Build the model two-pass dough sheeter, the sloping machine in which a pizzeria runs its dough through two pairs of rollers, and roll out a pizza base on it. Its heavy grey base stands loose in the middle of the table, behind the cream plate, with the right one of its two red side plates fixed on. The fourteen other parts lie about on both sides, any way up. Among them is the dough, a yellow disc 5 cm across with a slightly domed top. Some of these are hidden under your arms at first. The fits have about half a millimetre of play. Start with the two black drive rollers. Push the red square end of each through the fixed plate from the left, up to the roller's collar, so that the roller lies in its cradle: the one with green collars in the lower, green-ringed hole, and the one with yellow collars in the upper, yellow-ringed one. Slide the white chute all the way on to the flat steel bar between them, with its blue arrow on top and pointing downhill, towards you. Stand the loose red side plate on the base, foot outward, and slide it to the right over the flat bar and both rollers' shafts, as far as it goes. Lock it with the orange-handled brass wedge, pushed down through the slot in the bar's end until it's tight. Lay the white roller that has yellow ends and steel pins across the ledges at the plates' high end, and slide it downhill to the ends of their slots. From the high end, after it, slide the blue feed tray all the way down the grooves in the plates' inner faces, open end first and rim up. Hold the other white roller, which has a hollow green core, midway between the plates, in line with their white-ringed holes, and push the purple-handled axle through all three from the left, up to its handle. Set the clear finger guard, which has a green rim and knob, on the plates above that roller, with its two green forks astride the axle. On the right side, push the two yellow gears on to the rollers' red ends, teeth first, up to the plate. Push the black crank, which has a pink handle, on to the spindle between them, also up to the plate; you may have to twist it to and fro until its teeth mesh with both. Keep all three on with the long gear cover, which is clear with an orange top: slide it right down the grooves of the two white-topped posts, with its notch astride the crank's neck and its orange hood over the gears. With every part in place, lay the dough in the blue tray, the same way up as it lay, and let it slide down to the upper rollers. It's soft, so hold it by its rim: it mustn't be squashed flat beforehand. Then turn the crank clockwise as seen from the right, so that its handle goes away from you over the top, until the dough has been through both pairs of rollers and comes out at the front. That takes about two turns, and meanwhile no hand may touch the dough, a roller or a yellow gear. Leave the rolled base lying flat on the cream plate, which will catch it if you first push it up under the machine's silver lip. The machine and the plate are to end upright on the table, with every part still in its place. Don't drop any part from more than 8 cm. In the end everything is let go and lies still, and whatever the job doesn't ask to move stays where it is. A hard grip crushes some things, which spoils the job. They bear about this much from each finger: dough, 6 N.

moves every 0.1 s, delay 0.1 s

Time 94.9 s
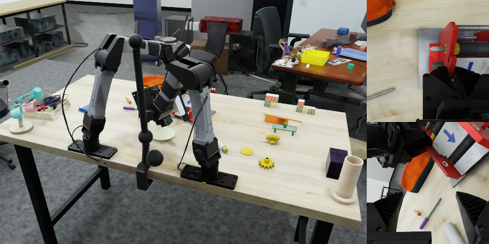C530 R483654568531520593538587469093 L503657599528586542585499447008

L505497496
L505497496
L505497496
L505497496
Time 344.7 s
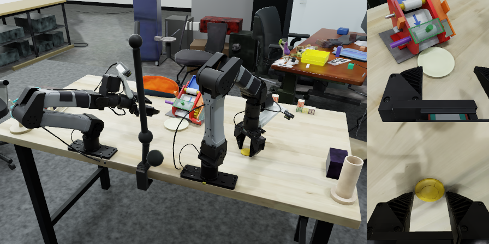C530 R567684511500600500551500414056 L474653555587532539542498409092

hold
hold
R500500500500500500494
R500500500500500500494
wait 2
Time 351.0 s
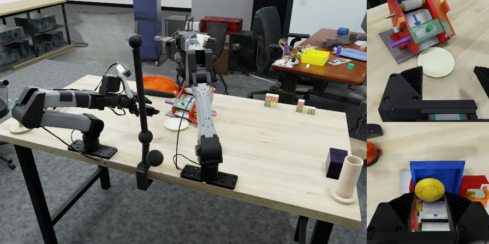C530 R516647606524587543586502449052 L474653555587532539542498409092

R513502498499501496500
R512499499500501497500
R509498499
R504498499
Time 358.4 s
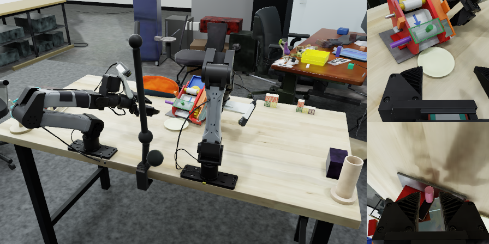C530 R538677576487584552453541422032 L474653555587532539542498409092

hold
hold
hold
hold
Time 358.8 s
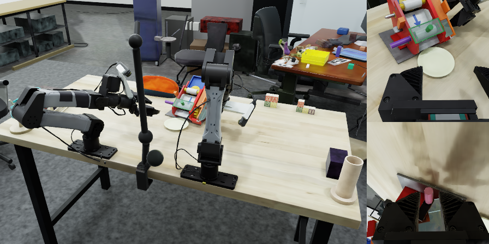C530 R538677576488585552453541422032 L474653555587532539542498409092

hold
hold
R500499501500500499481
R500499501500500499481
R500499500500500500490
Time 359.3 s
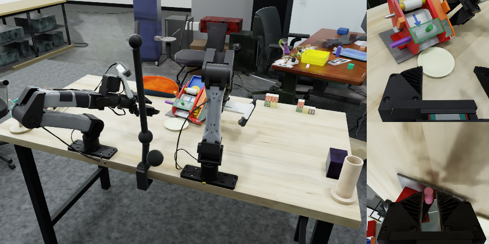C530 R538677576488585552453541422015 L474653555587532539542498409092

hold
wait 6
R498494497501500500500
R496490494503500499500
R493488488502500499500
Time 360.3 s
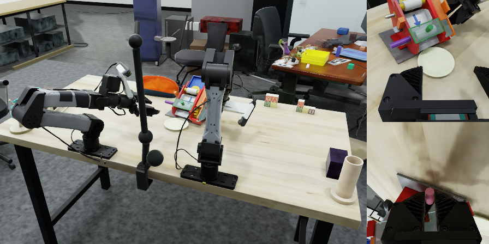C530 R538677576488585552453541422014 L474653555587532539542498409092

R491487484501500500500
R492484487
R493483489
R496479495
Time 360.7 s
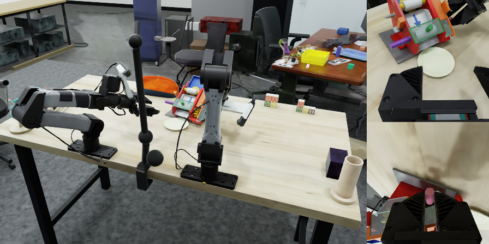C530 R535673572488585552453541422014 L474653555587532539542498409092

R497474500503500499500
R499472503503500498500
R500470504504500498500
R503472507503500499500
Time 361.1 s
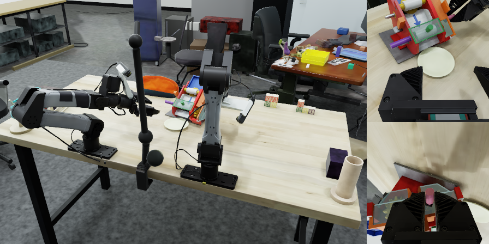C530 R535669571488585552453541422014 L474653555587532539542498409092

R506474508
R507476511
R506478512503499500500
R507480514
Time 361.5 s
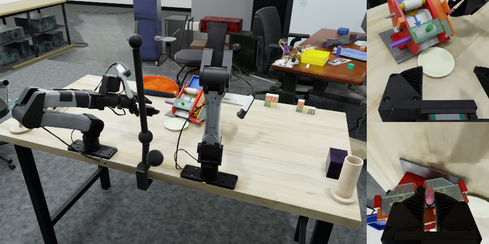C530 R536664572489585552453541422014 L474653555587532539542498409092

R508483516
R510485518
R512486520503499500500
R512490520503499500500
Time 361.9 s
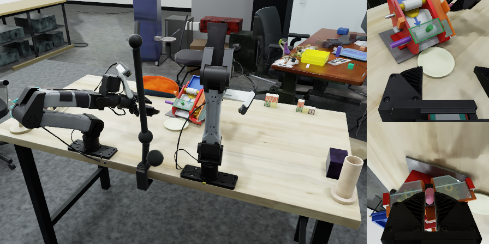C530 R538662576488585551453541422014 L474653555587532539542498409092

R512493521503499500500
R511496521503499500500
R511498521503499499500
R510501519503499499500
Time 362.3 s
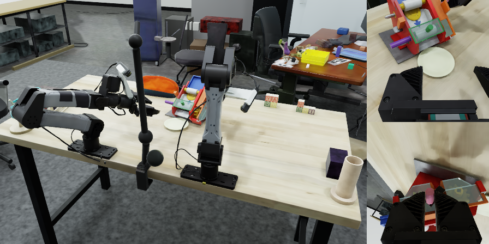C530 R540663580488585551452541422014 L474653555587532539542498409092

R509504518503499499500
R507510512502499500500
R505515508501499501500
R503517504
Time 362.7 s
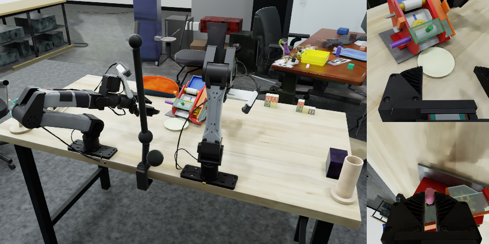C530 R542666583489585552453541422014 L474653555587532539542498409092

R502518502
R499518499
R496519497499499501500
R493516494500499500500
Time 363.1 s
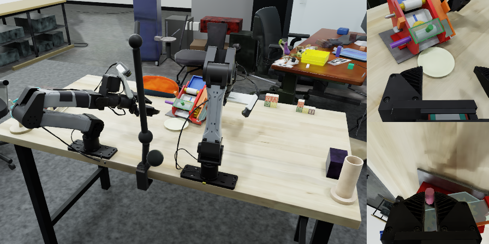C530 R542670584489584554453543423014 L474653555587532539542498409092

R491513492
R491512488
R490509487
R489504486
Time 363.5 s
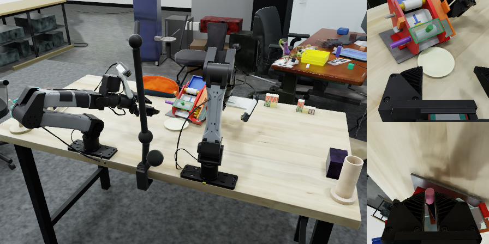C530 R541676580488585552453541422014 L474653555587532539542498409092

R491497488
R491493488
R491491487
R492489487
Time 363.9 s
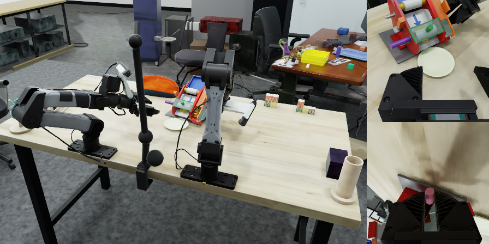C530 R538677575488585551453540421014 L474653555587532539542498409092

R492488487501500499500
R493486488
R494484489
R495479494503500499500
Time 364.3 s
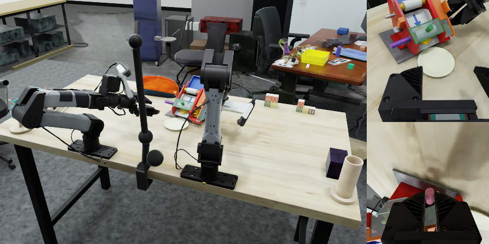C530 R536674572488585551453541421014 L474653555587532539542498409092

R497474499504500499500
R498474501503501499500
R499473503503501499500
R502473506503500499500
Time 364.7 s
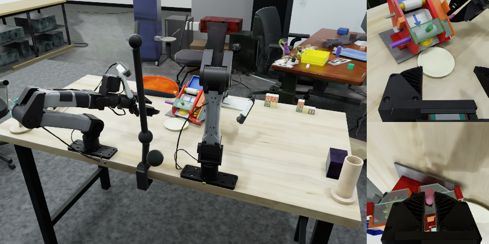C530 R535669571488585552453541422014 L474653555587532539542498409092

R505473508503500499500
R507474510503500499500
R507477512
R508479514503499500500
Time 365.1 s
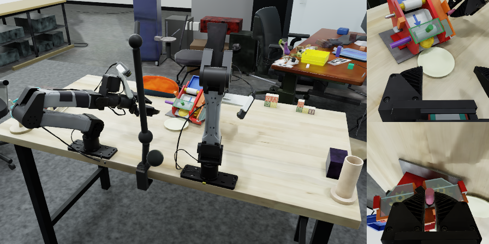C530 R536664572489585552453541422014 L474653555587532539542498409092

R508482515
R510484517
R511485519503499500500
R512489521503499500500
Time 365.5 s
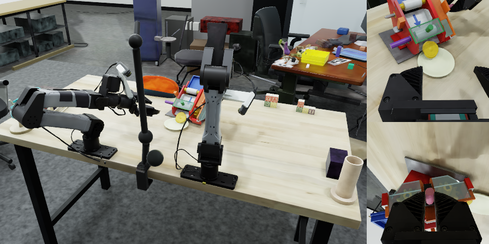C530 R537662575488585551452540422014 L474653555587532539542498409092

R512492521503499500500
R512495521503499500500
R511497521504498499500
R510500520504498499500
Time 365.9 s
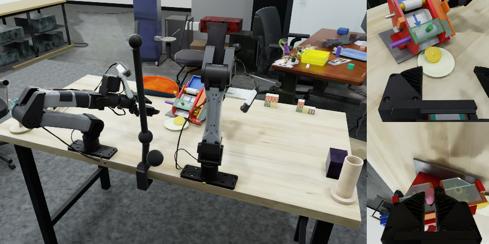C530 R540662580488585552452541422014 L474653555587532539542498409092

R509503518503498499500
R507509513
R505515508501499500500
R504517505
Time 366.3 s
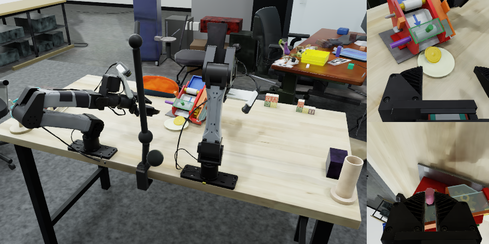C530 R542666583489584552453542422014 L474653555587532539542498409092

R503518502
R500519499
R497520497
R494516495
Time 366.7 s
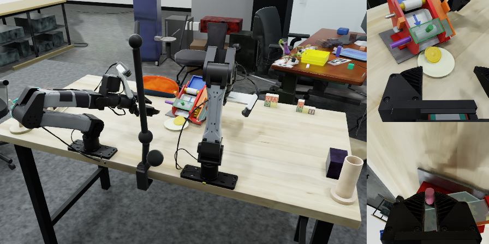C530 R542670584489583554453544423014 L474653555587532539542498409092

R491513492499499501500
R492512490
R491511488
R491507488
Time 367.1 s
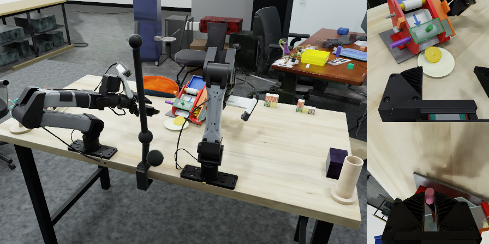C530 R542674582489584554453543423014 L474653555587532539542498409092

R491503489
R494497492
R495495493
R495494494
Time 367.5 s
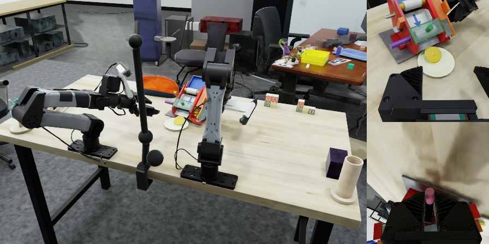C530 R539677578488585551453541422014 L474653555587532539542498409092

R496493497
R498493500
R499493501503500499500
R499493501503500499500
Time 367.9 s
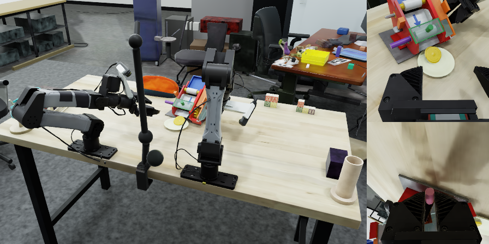C530 R539677577488585551453541422014 L474653555587532539542498409092

R499493501
R499493501
R500493502
R500494503
